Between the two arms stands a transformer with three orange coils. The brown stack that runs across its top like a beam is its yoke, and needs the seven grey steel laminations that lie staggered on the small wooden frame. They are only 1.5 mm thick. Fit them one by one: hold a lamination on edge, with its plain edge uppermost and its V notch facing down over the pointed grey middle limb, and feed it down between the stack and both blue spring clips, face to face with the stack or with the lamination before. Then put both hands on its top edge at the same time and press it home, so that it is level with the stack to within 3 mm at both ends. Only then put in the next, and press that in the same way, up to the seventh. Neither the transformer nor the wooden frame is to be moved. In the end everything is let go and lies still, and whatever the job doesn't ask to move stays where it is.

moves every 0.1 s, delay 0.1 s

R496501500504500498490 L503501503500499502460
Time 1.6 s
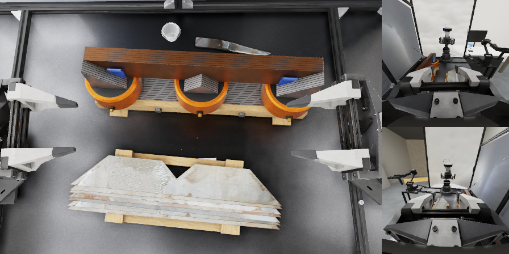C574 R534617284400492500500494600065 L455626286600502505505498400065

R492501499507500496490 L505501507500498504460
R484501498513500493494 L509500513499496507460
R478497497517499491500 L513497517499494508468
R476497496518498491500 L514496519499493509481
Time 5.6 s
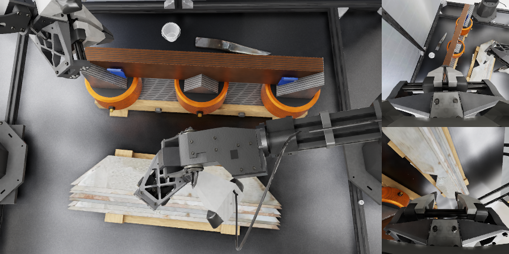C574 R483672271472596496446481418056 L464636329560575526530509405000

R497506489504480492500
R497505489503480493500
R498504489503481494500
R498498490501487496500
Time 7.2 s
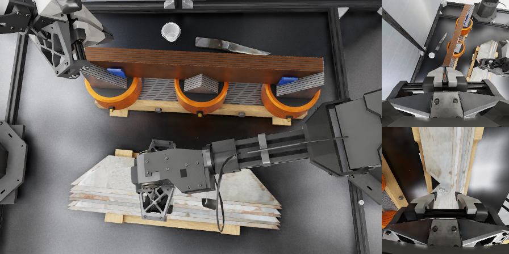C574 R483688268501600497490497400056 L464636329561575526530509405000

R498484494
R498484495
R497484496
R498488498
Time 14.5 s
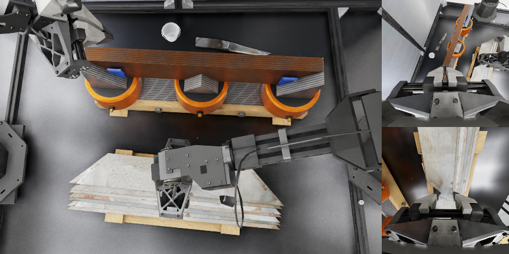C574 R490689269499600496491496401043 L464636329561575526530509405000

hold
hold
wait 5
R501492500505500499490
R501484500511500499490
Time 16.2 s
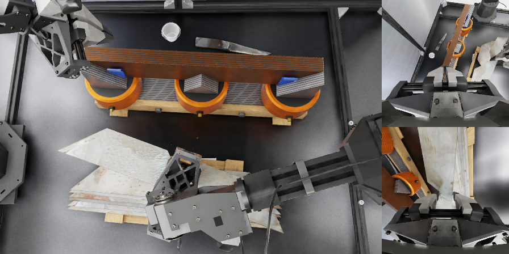C574 R491668268497595530463527411043 L464636329561575526530509405000

R503470490510515513490
R503471491510515514490
R503473491509514515490
R504474491509514515490
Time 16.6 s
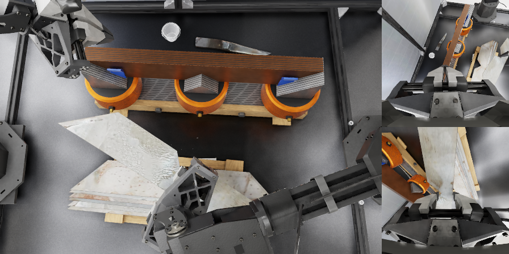C574 R492658265490590542441528424043 L464636329561575526530509405000

R504476491509514516490
R504479492508513516490
R504480493508513517490
R505482495508513516490
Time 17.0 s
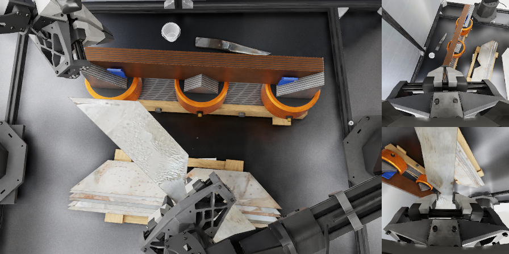C574 R492650263483584551425522438043 L464636329561575526530509405000

R506486497508513516490
R506488498508512516490
R507490499508512517490
R506490500508512517490
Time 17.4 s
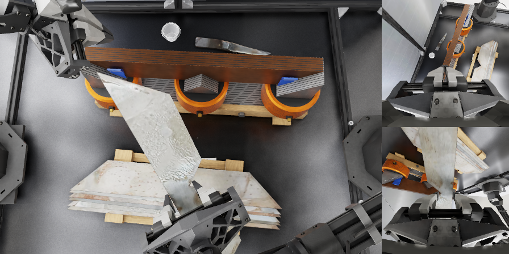C574 R493643262475575561410505456043 L464636329561575526530509405000

R506492502508513517490
R506493503507513517490
R506494504507512517490
R505495505507512517490
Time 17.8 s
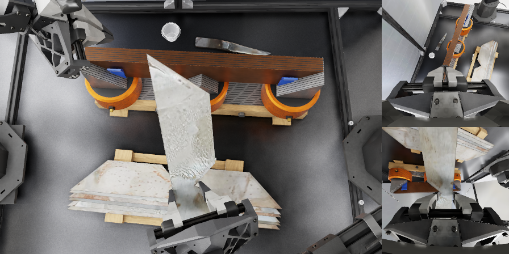C574 R495640263471565570405487473043 L464636329561575526530509405000

R505496507507513517490
R505497508507513517490
R505499510508513516490
R505500511508514516490
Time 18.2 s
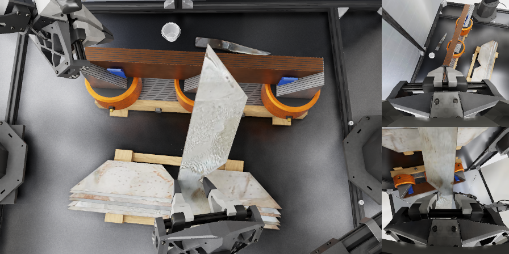C574 R496638266471555579406467489043 L464636329561575526530509405000

R504502512509514516490
R504506513509514515490
R503510516510513515490
R502511518510513515490
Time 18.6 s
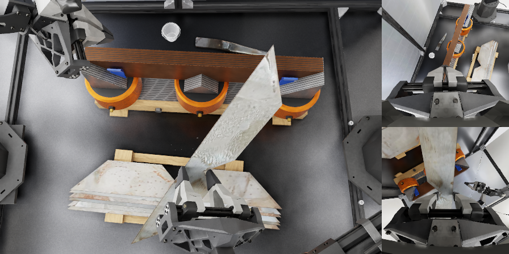C574 R498635271476545586415447503043 L464636329561575526530509405000

R501511521510514515490
R501511523510514515490
R502511525511514515490
R502512526512514515490
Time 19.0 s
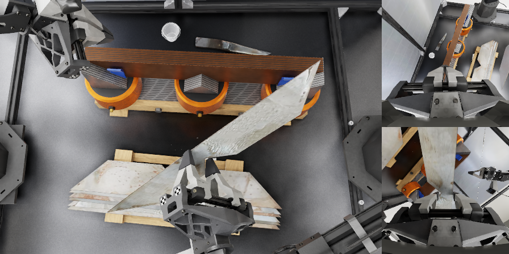C574 R500636278483534593430430513043 L464636329561575526530509405000

R502512526512513515490
R501512527512512515490
R501511528513511516490
R501512529513510516490
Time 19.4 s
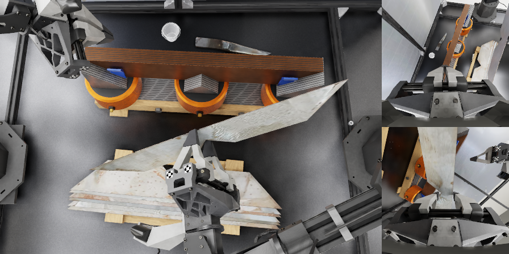C574 R501638287493523597450415516043 L464636329561575526530509405000

R501511529513509517490
R502511530514509517490
R502510530515507517490
R501510530515506516490
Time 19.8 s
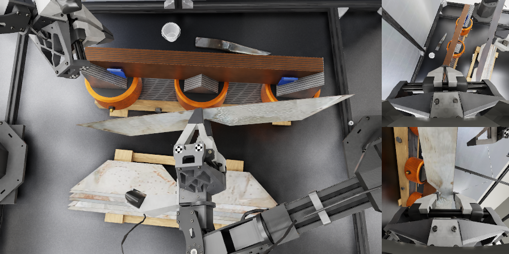C574 R502639297502511599474404511043 L464636329561575526530509405000

R501509529516504515490
R501508526516503513490
R500508518513501508490
R500507515513500503490
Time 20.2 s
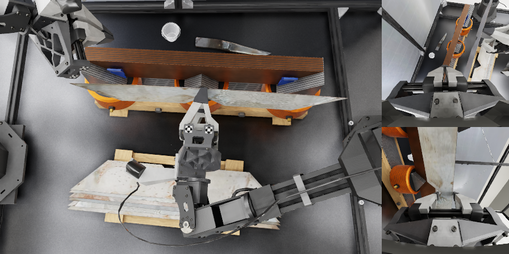C574 R503640307508498600494400498043 L464636329561575526530509405000

R499506512514499500490
R499506511514498499490
R499507510512499498490
R500507509511499498490
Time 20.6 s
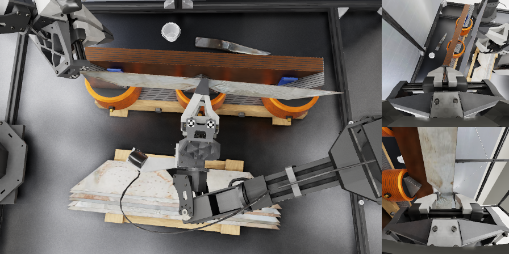C574 R503639311509486599498401486043 L464636329561575526530509405000

R500506505509499498490
R499506505509498498490
R499507505510498497490
R499507506509499497490
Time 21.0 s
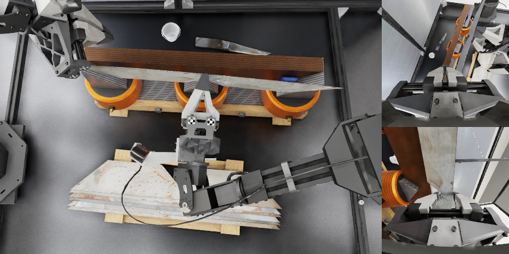C574 R503639313509479597497402479043 L464636329561575526530509405000

R499507504507499498490
R499507501505499498490
R499507499504498498490
R499508499503498498490
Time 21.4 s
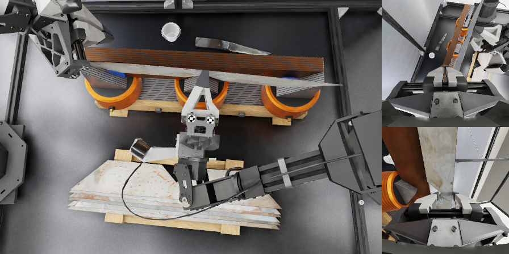C574 R503639315509475596497403475043 L464636329561575526530509405000

R499508499503498498490
R498507499503498498490
R499506499503499498490
R499503499
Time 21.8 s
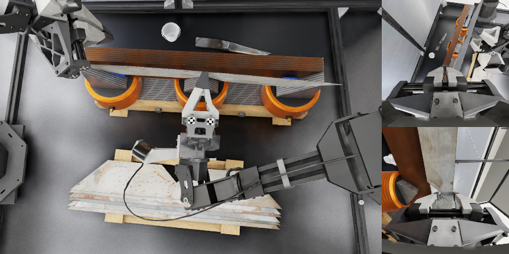C574 R503640315508473596496404473043 L464636329561575526530509405000

R500502499
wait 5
R499501504
R499502506500499500490
R499502510
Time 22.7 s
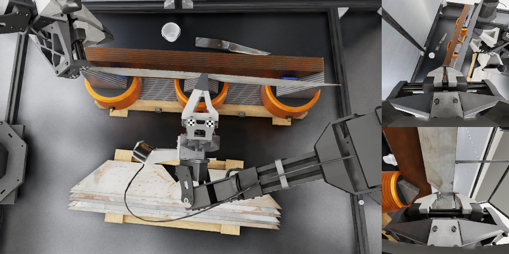C574 R503641315507471595495404471043 L464636329561575526530509405000

R499502512499499500490
R500502511
R500501510
R501500509
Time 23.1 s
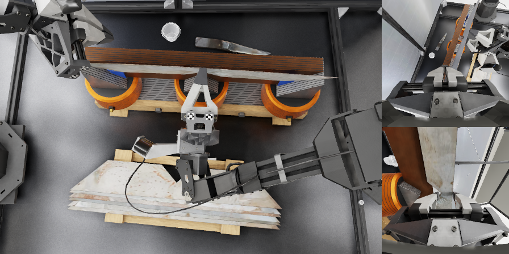C574 R503642318506472596496404472043 L464636329561575526530509405000

R501501510
R501501508
R501501507
R500504504
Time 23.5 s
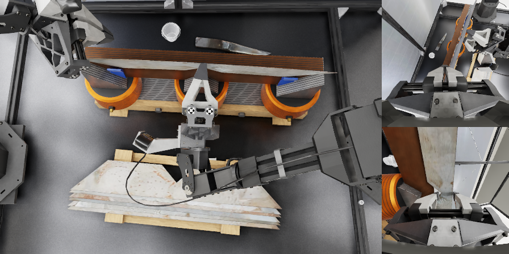C574 R503643321506472596496404472043 L464636329561575526530509405000

R500506503
R500510502
R500512502
R500510502
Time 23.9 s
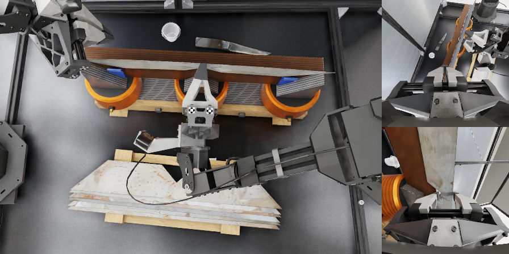C574 R503645321505471596497404472043 L464636329561575526530509405000

R501509502498500500490
R501509502495500501490
R501511502494500501490
R501509502495501501490
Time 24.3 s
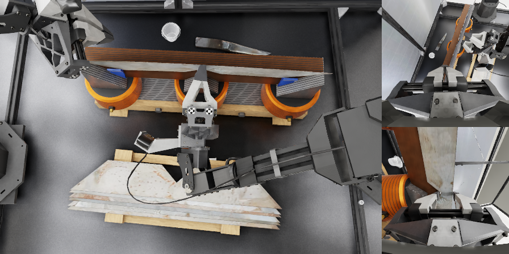C574 R503648322505473596497404473043 L464636329561575526530509405000

R501508503493500500490
R501509503491500500490
R501507503493500500490
R501501502496501500490
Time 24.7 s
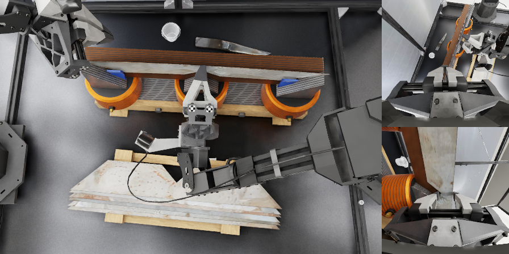C574 R503651322505479598497402479043 L464636329561575526530509405000

R502499501
hold
hold
R501499501
R501498500
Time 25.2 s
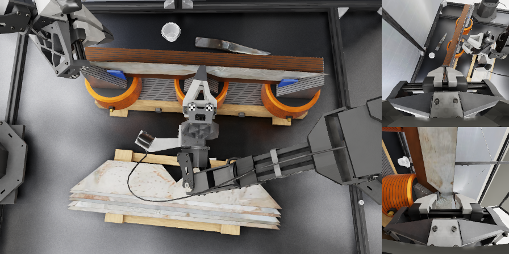C574 R503651323505480598497402480043 L464636329561575526530509405000

R501498500
R501498500
R501498501
R501498500
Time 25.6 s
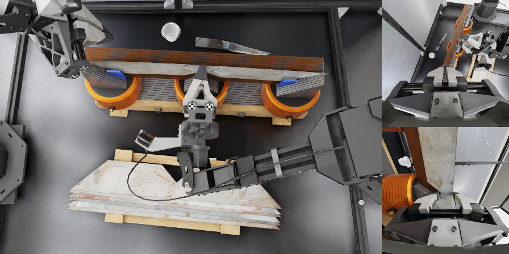C574 R503651323505482598497402482043 L464636329561575526530509405000

R500498500
R500498500
R500498500
R500498500
R500497499500500500514
R500495499500500500513
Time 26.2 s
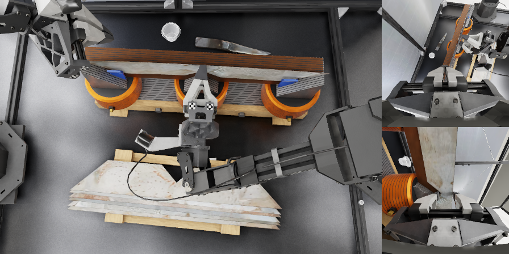C574 R503651323506482598497402482045 L464636329561575526530509405000

R506492493496500501509
R511491488491499501500
R522487490489499501500
R528486493490498500500
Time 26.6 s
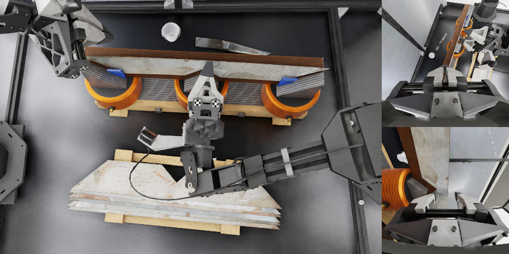C574 R507647322508488599497401488055 L464636329561575526530509405000

R532485497491498500500
R520492499495498500500
R521493499495498500500 L498502500
R526492499494498499500 L497504498
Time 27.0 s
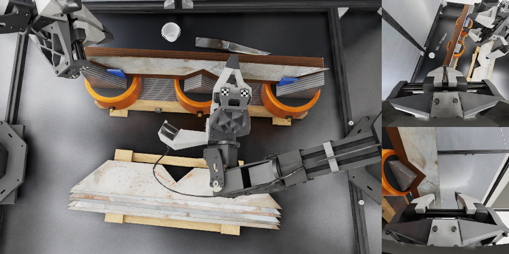C574 R517641321508498600499400498055 L464636329561575526530509405000

R532488499492498499500 L495505498
R522493499494498499500 L496505498
R523496500494498499500 L495506499
R528497502494498499500 L494508499
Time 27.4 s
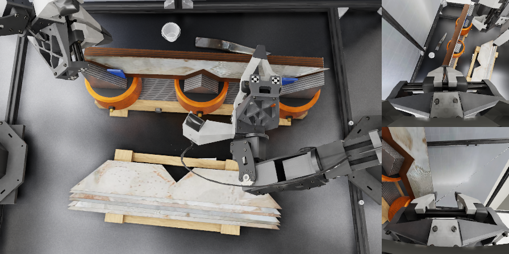C574 R528635322508506599499400507055 L463636329561575526530509405000

R534495502493498499500 L494508498
R522499501495498499500 L495507499
R522501501498498499500 L494508499
R526501502500497498500 L493509499
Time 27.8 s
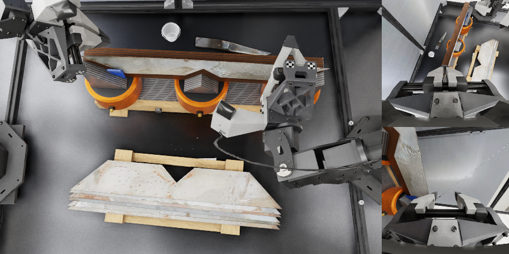C574 R539632323509514599501401514055 L462638328561575526530509405000

R519502502500498498500 L494508499
R514504502500498498500 L494509498
R513506502501498497500 L493510498
R511509502501498497500 L492511498500501501500
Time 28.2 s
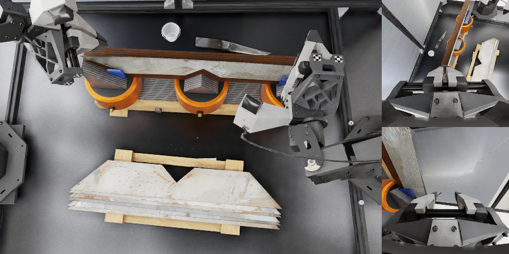C574 R547630325508515599501401515055 L460639328561575526530509405000

R506511501501498497500 L491511498
R501514500501498498500 L493513499
R498515499 L496515500
R496519499 L497518500
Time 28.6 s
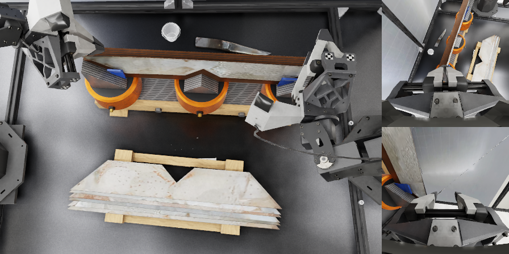C574 R552632326508515599501401515055 L458642327561575526529509405000

R495522499501498498500 L498520500
R493525498501498497500 L497522500
R492526498501498496500 L497523500
R493520498501498497500 L497518500
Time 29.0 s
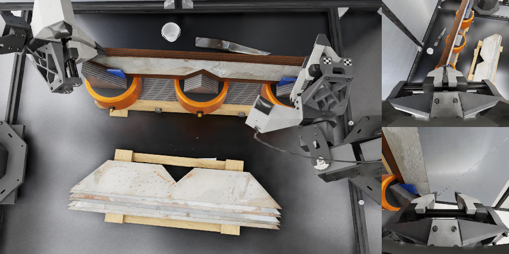C574 R553636326508515599502401515055 L458646327562574526529509405000

R493519499501498497500 L497517500
R493519499501498497500 L497519500
R493519499501499496500 L497519500
R494518499501499496500 L497517500
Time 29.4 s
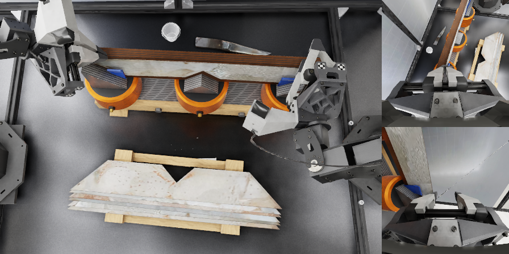C574 R552640326507515599502401515055 L457650327562574526528509405000

R496518499501499497500 L498517500
R496517499501499497500 L498516500
R496516499501499497500 L499515500
R496517499501499497500 L500515500
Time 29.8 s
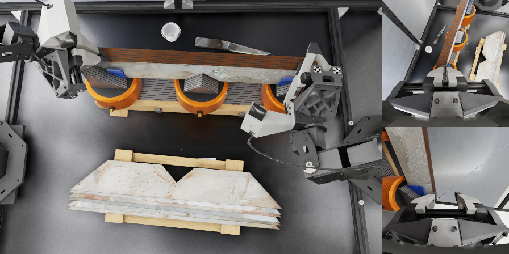C574 R551643326507515599502401514055 L458653327562574526529509405000

R497515499500499497500 L500513500
R497514499500499496500 L499512500
R497514499500499496500 L498512499
R497514499500499496500 L498511500
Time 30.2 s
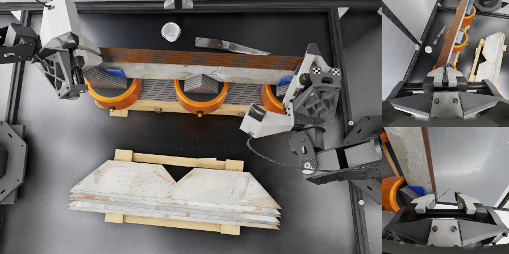C574 R551643326507514599502401513054 L458653327563573526529509405000

R497514499499499496500 L497511500
R497513499499499496500 L497511500
R497514499499499496500 L497511500
R497514499499499496500 L497511500
R497514499499499496500 L497511500
R497514499499499496500 L497511500
R497514499499499496500 L497511500
R497514499499499496500 L497511500
R497514499499499496500 L497511500
R497507492494499497500 L497506500
R496500486489498497500 L497501500
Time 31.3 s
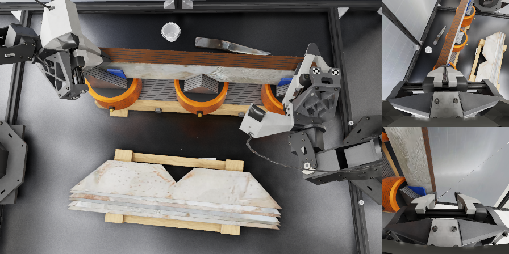C574 R551643326507514599502401514054 L458653327563573526529509405000

R493492477485496492500 L497491502
R488484472485493488500 L498483504
R486484471487490485500 L500475507
R485486471490489484500 L502469509
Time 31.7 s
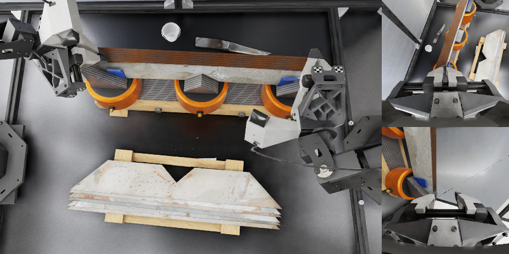C574 R551639319506530595489405531055 L457652327560576525528509404000

R483490473491487484500 L503468512
R482492474492486484500 L502469513
R480496475493484485500 L502474512
R479499476493484485500 L502481510
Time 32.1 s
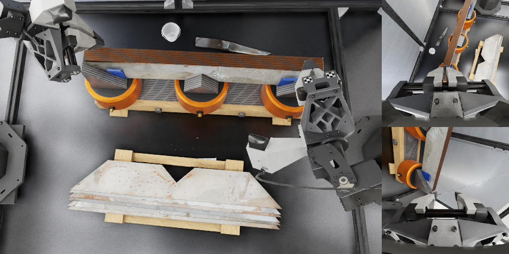C574 R547634311499541591465414538055 L457642331560576525529509405000

R477502477493483485500 L503488506
R476504478494482485500 L502493503
R474507478495481486500 L502495502
R473510478495481487500 L502496502
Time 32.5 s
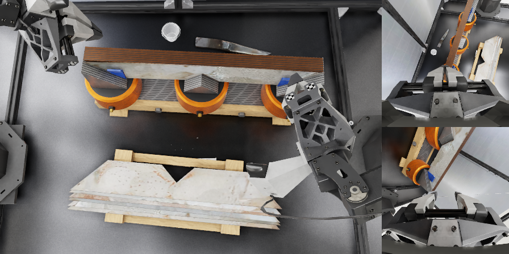C574 R542633304490550586442427535055 L458639333560576525529509405000

R473512479495481486500 L502496501
R472515479495480486500 L502496501
R471517479496480486500 L501497501
R470519479497480486500
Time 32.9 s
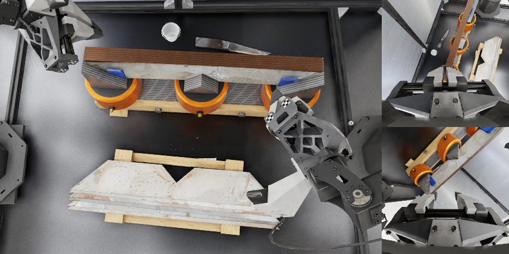C574 R536635298480558579424440525055 L458639333560576525529509405000

R470520479497480486500
R471521480497480486500
R471523481498481486500
R470524482498481486500
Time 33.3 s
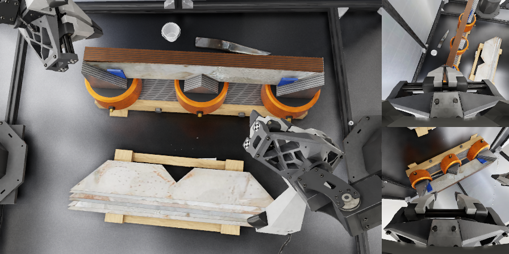C574 R528640292472565571411454506055 L458638333561576525529509405000

R470525484498481485500
R471525485498482485500
R471526485497482485500
R471526485497482485500
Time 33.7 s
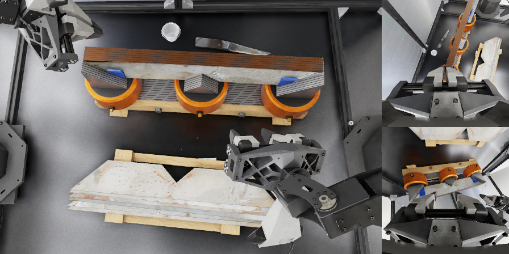C574 R521646287468572562406471485055 L458638333561576525529509405000

R471527485497483485500
R472528485497483484500
R473528485497483484500
R473528486497483484500
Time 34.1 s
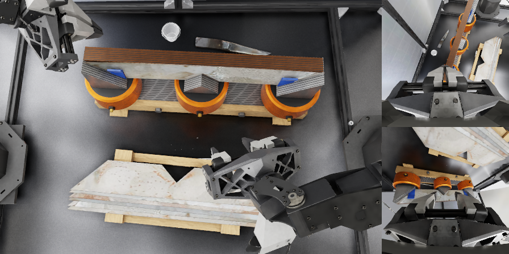C574 R513652282469579553407488464055 L458638333561576525529509405000

R474529486496483484500
R474529486495484485500
R475529486495484485500
R476529487495484485500
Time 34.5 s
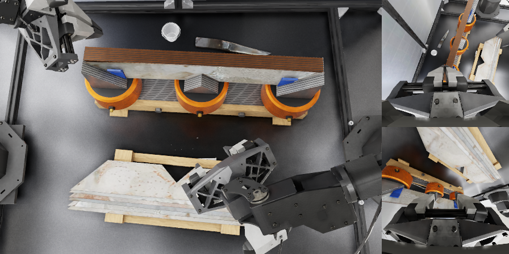C574 R506659278475586544417503445055 L458638333561576525529509405000

R477529487495483485500
R478529488494483485500
R479529489494483486500
R480529490493484486500
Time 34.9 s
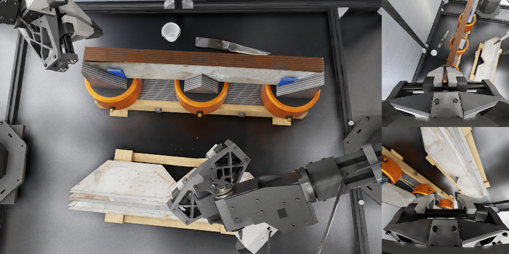C574 R500666274482592534433514427055 L458638333561576525529509405000

R482530489493483487500
R483530490492483487500
R484530491492482488500
R485531492492482489500
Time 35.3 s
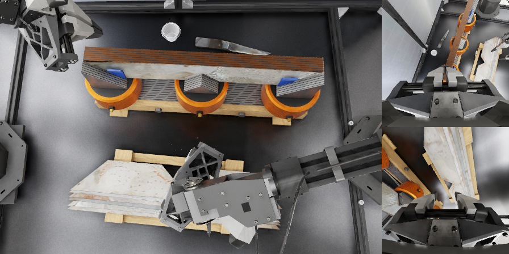C574 R495673270491597524454517413055 L458638333561576525529509405000

R487531493492482490500
R489530494492483492500
R491524496494489495500
R492522497493492497500
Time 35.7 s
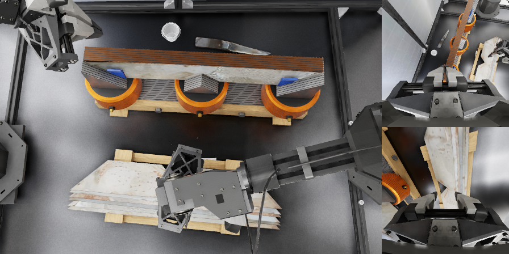C574 R492680268497599514477513404055 L458638333561576525529509405000

R493521497492492498500
R493520498493493498500
R494520499494495498500
R495519498495495499500
